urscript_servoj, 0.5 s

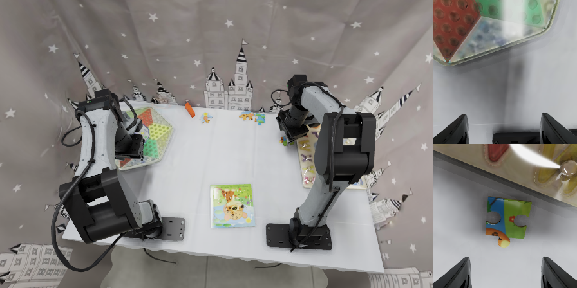R joints 3 108 77 -58 0 70, 347 -209 55, 2 0 -100, -92 -40 -2, 54. L joints 21 76 61 -76 0 21, 189 306 131, -2 0 -100, 0 -100 0, 55. Camera -120 20 827, 47 3 -88, 6 -100 0
servoj([0.0586, 1.8912, 1.3467, -1.0107, 0.0033, 1.2231]) # right
rq_move(115) # right
servoj([0.3740, 1.3194, 1.0693, -1.3350, -0.0043, 0.3747]) # left
rq_move(112) # left

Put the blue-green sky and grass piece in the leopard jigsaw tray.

servoj([0.0491, 1.9337, 1.3357, -0.9785, 0.0011, 1.3487]) # right
rq_move(112) # right
rq_move(113) # left
